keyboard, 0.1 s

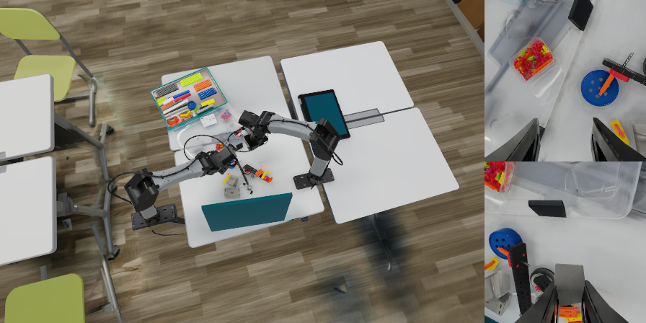R 65 1071 405, -19 97 -12, 84 23 49, 22. L -79 1066 336, 12 90 43, 78 18 -60, 45. Camera 1160, 2 96 29, 100 -2 0

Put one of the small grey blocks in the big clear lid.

R> a27 f2 w15 e3 x5 L> d28 f3 s15 k1 e3 x1
